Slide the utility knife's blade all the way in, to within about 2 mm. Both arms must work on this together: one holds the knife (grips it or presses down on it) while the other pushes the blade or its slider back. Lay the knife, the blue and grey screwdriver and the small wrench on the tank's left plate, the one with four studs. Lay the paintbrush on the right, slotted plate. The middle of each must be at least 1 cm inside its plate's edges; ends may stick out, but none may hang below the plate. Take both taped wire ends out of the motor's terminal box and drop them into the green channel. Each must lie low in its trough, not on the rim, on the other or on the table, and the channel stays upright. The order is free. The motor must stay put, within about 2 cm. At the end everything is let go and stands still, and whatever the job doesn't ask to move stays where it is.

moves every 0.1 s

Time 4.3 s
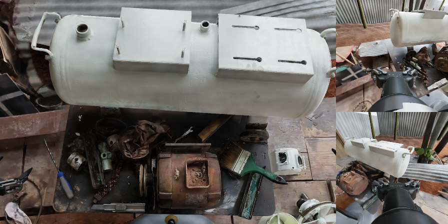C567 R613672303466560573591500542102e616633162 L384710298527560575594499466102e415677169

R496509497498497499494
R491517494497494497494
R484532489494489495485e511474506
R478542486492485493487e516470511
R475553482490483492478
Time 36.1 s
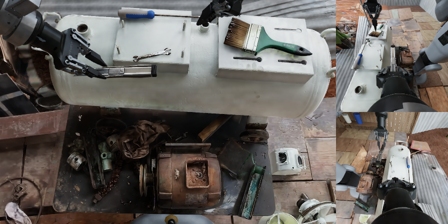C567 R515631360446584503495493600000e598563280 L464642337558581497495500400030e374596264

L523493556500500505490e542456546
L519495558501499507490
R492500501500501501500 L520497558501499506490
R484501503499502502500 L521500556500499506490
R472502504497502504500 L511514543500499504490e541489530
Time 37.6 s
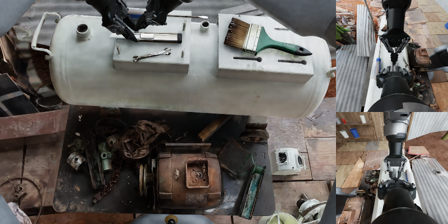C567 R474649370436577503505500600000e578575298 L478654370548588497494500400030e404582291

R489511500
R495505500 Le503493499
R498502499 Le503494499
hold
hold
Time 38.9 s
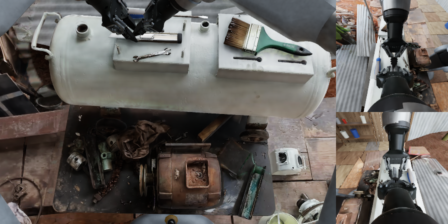C567 R473654370434575503504499600000e579578300 L478654370548588497494500400030e405581291

R518509499
R524509499e519505497
R527510499e519504497
R529512500499502498500 L497499501
R526512498 L498499501
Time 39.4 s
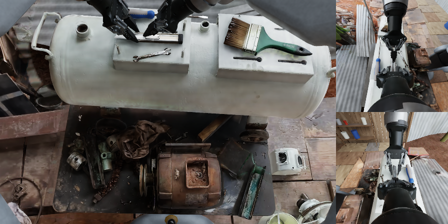C567 R482653369433574504505499600000e586579298 L478654369548588497494500400030e405580291

R527512498499500497500 L498499501
R527512498499500497500 L498499501
R527512498498501497500 L498499501
R528512497498500497500 L498499501
R525512498499500497500 L498499501
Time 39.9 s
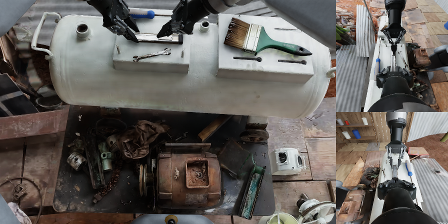C567 R491653368433574504504499600000e592579295 L478654369548588497494500400030e405580291

R524513499499501497500 L497500502
R517514499499501497500 L497500502
R510514498498500497500 L497499502
R508513498498500497500 L497499502
R507513498499500497500 L498500502
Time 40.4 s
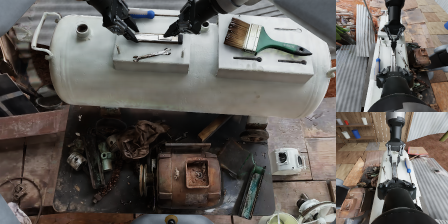C567 R495653369433574504505499600000e595579294 L478654369548588497494500400030e405580291

R507513498499500497500 L498500502
R507513498499501497500 L498499501
R507513498499501497500 L498499501
R507513498498500497500 L498500502
R507513498498500497500 L498500502
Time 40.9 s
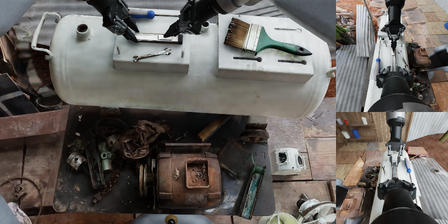C567 R495653368433574504505498600000e595578293 L478654369548588497494500400030e405580291

R506513498498500497500 L498499501
R506513498499500497500 L498499501
R506513498499501497500 L498500502
R506505499499501497500 L498500502
R505496499498500497500 L498499501
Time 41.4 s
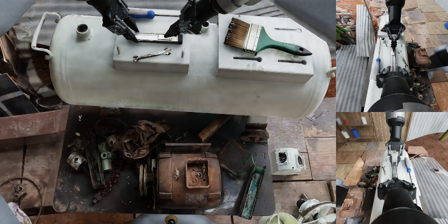C567 R495653368434575504505499600000e596577292 L478654369548588497494500400030e405580291

R508484494 L498499501
R510472490
R519468476501500499514 L501500500500500500514
R526472462501498499506 L501499500500500500514e505493499
R527489451501494497506 L501499500500500500512e506491499
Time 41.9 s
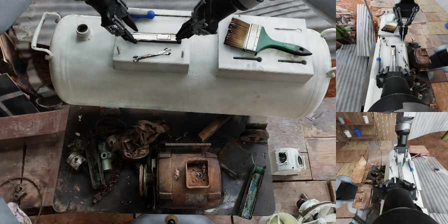C567 R504641356436577503503499600006e603571283 L477654369548588497494500400040e405579290

R524504445500490496500
R519515441500487495509 L499491500
R517519443501487494509 L498482500
R514522442501484493513 L493469500
R513524442502481492509 L490462498500499499500
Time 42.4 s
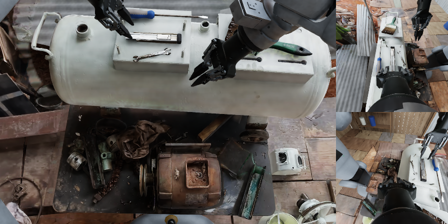C567 R512649328446583489478498597017e612569272 L474646369547588497494500400042e404576287

R509527447505478491509 L477466487501496498500
R506528451507475491505e498498500 L466474475501493497500e468485461
R501527459507473491500e490497508 L460485464500492497500e459490451
R496526466508473491500 L462491458500492497500
R495526471509473491500 L461493456500492496500
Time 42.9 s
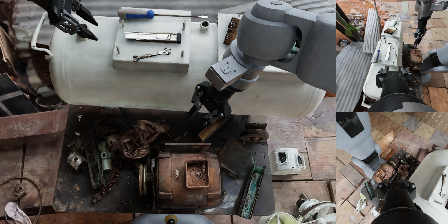C567 R512663307468593482436493576023e607566274 L454634356552585506509502400042e387572267

R495525473509473492500 L462492456500492496500
R495525474509474492500 L465492459500493496500e470510446
R495526473509474491500 L467492461500493496500e476511449
R495526473509473491500 L471494467500494497500
R495527474509472491500e465495516 L477495473500495497500
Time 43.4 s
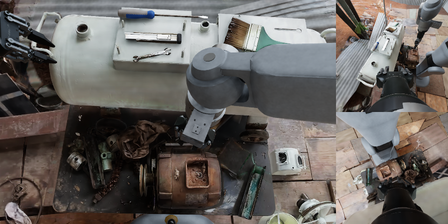C567 R509676295491599488407495536023e592561281 L434630338555582515524501403042e371579243

R494530476508474493500e467501518 L486496481500497498500e494504476
R491532476507475496500 L491496487500498499500e500494482
R493530480506479497500 L496499493
R495527483504482498500 L501500497
R496520489503488499500e488516517 L502500499e507486498
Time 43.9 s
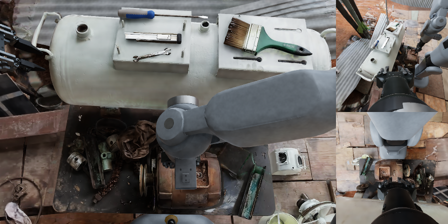C567 R505690287499600499400499498023e578562289 L430630334556581516527500404042e370579236

R498515491502492499500e495519517 Le509481497
R498508494500496500500
R501502498
R501500501
L501499500
